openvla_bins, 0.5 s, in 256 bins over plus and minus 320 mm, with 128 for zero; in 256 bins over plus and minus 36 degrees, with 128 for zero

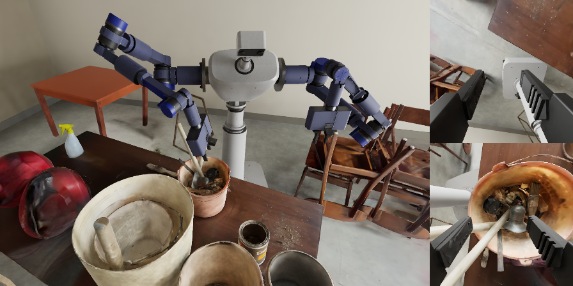R -32 41 961, 24 70 67, -20 72 -67, 55. L 443 -11 981, 0 82 57, -100 1 -1, 36. Base. Camera 862, 0 -83 -56

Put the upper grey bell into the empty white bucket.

122 131 124 116 120 141 170 128 128 128 128 128 128 107 128 128 128
